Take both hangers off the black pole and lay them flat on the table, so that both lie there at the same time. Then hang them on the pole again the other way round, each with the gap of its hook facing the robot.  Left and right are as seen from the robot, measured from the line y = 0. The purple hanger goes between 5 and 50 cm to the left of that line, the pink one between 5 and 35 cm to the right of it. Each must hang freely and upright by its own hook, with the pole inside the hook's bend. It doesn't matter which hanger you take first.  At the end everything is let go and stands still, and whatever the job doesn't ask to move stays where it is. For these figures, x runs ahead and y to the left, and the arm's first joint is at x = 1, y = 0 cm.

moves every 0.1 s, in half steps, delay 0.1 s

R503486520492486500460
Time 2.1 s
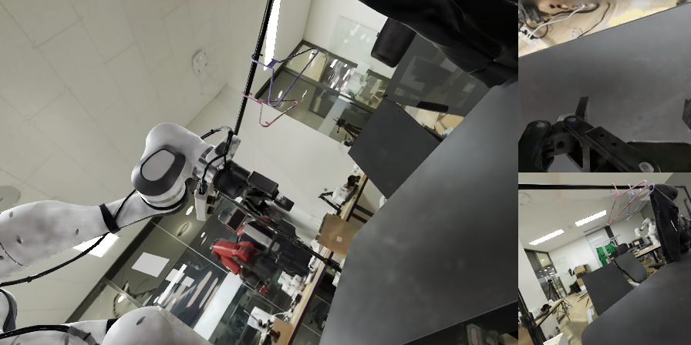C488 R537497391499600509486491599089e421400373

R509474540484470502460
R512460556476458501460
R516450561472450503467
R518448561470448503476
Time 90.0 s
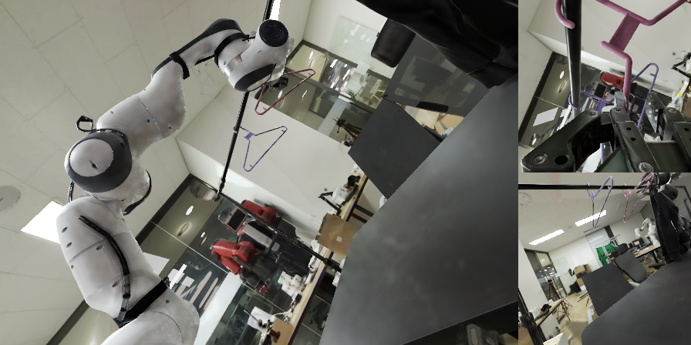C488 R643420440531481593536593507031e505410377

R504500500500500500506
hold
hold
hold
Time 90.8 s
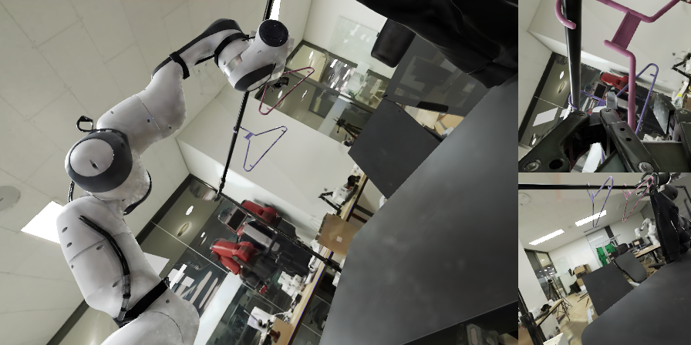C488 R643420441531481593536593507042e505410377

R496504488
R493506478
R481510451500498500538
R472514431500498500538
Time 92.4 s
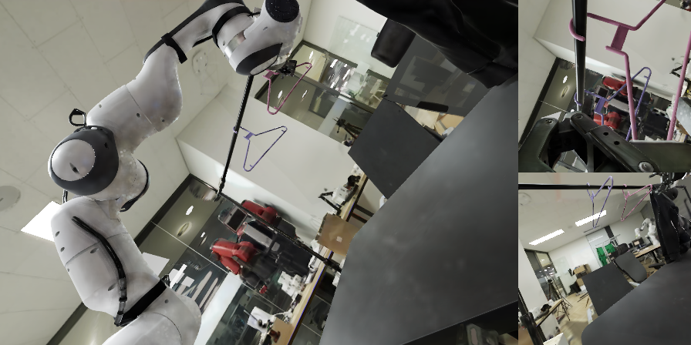C488 R641424419533479592536593508080e503410372

R460508493494494500500
R462510497494494500500
R462510501494494500500
R464510501494494500500
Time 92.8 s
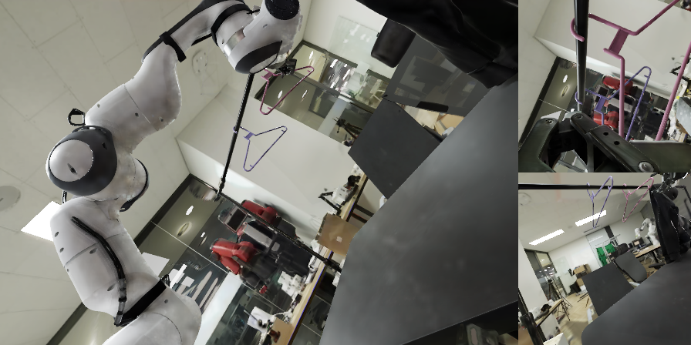C488 R640424418532479592536593508080e503410371

R470506499
R478502499
R488500500
R496500502
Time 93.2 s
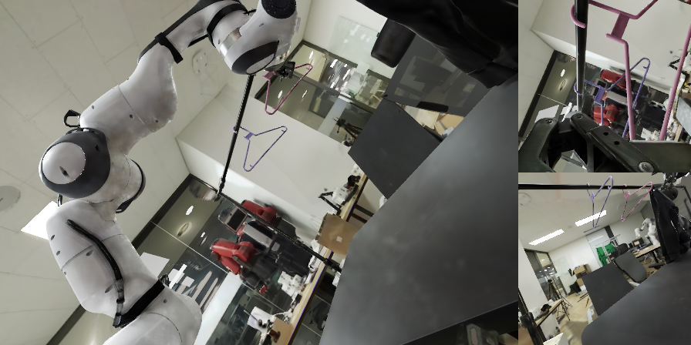C488 R636425418530482593536593507080e501408371

hold
R504502502
R504502502
R504500502
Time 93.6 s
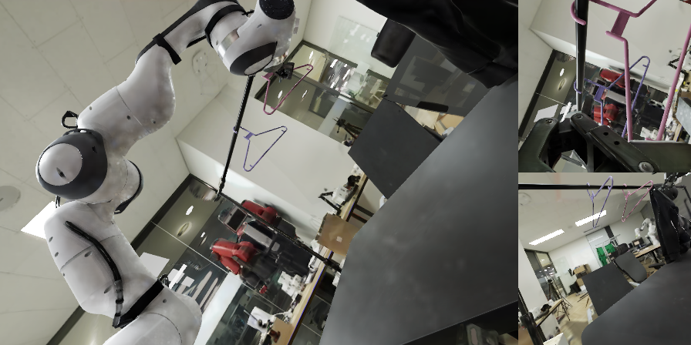C488 R635425418530482594536593506080e500408371

R506500500
R506498500
R506498500
R506498500
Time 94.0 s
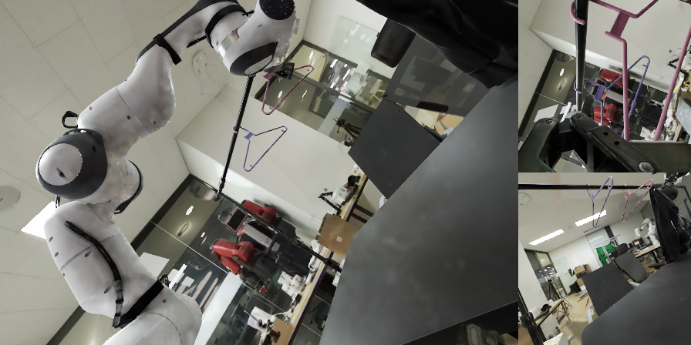C488 R635425418530482594536593506080e500408371

R506500500
R506500498
R506500498
R506498498
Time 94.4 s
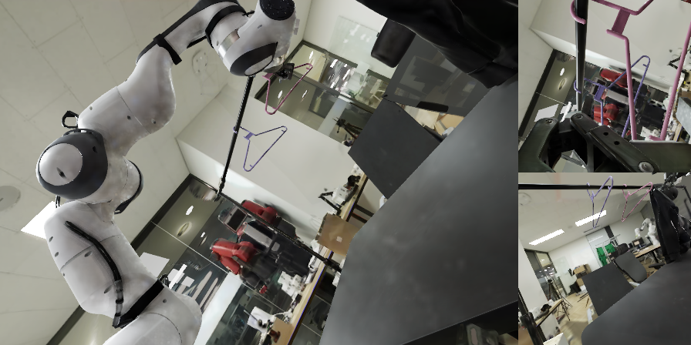C488 R635425418530482594536593506080e500408371

R506498498
R504498498
hold
hold
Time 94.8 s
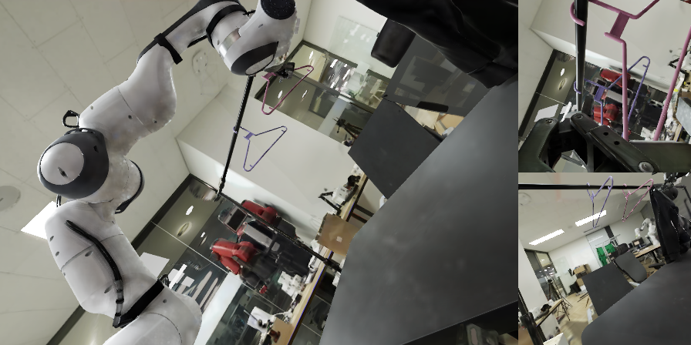C488 R636425418530482594536593507080e500408371

hold
hold
hold
hold
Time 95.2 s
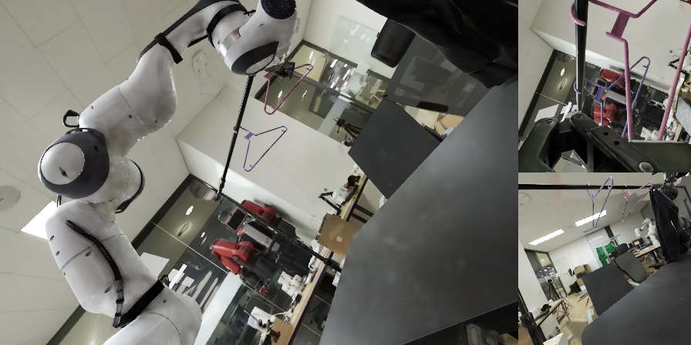C488 R636425418530482594536593507080e501408371

hold
hold
hold
hold
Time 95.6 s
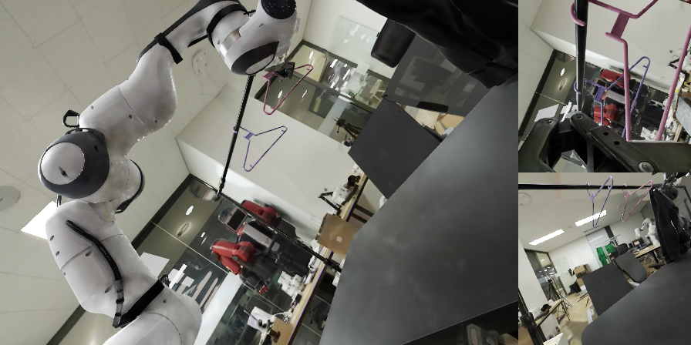C488 R636425418530482594536593507080e501408371

hold
hold
hold
hold
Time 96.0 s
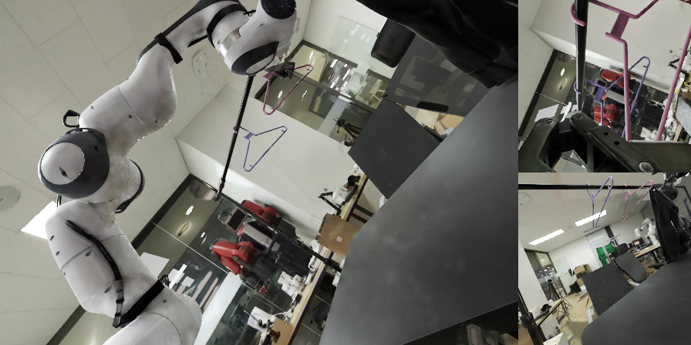C488 R636425418530482594536593507080e501408371

done
